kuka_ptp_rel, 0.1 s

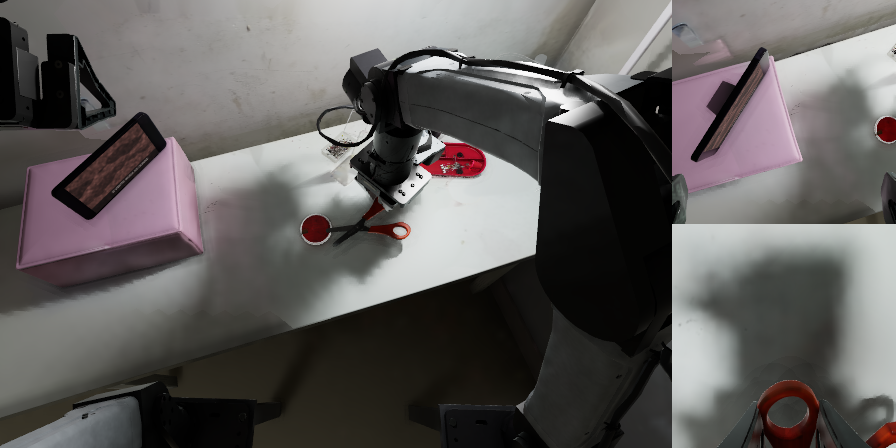R joints 27 117 85 -57 0 70, 340 -56 46, 0 1 -100, -68 -73 -1, 28. L joints 13 77 99 -84 7 10, 276 272 324, 49 0 -87, 1 -100 1, 98. Camera 48 5 569, 42 3 -91, 2 -100 -2

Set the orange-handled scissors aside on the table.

R: PTP_REL {A1 -1.15, A2 -0.03, A3 -0.33, A4 -0.02, A5 0.14, A6 -1.16}
R: GRIP(22.6)
